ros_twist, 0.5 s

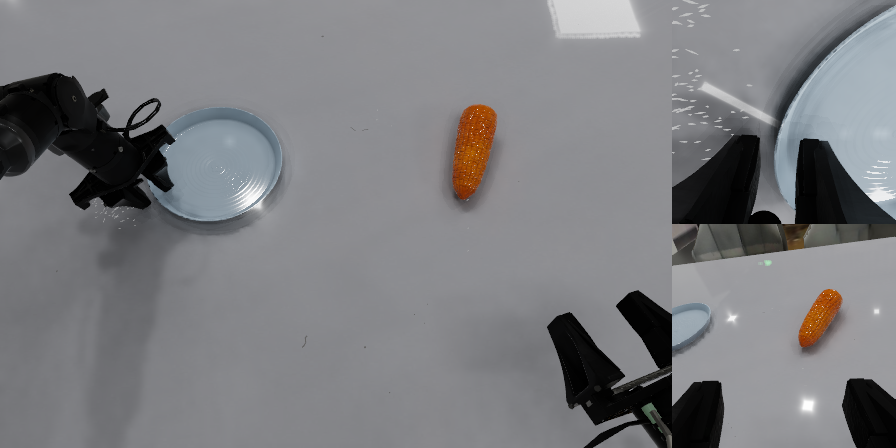R 230 -235 187, 92 36 -17, 31 -91 -28, 71. L 474 265 29, 9 -21 -97, 56 -80 22, 20. Camera 82 19 694, 45 -1 -89, -2 -100 0

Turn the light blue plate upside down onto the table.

right_twist: {linear: {x: 0.000, y: 0.000, z: 0.000}, angular: {x: 0.00, y: 0.00, z: 0.00}}
right_gripper: {position: 0.070}
left_twist: {linear: {x: 0.002, y: -0.004, z: -0.023}, angular: {x: 0.00, y: 0.00, z: 0.00}}
left_gripper: {position: 0.020}
